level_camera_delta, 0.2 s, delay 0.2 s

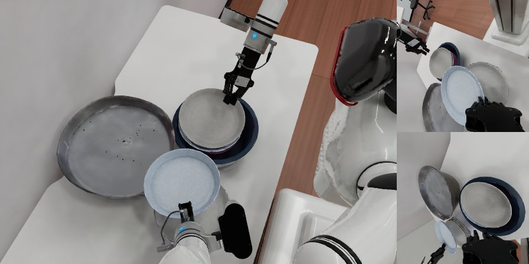R 83 822 591, -38 71 -59, 73 62 28, 15. L -23 835 287, -5 81 58, 20 57 -79, 6. Camera 1023, 0 86 52, 100 0 0

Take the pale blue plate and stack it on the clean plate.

R548546554519495517501 L530545465503498506494
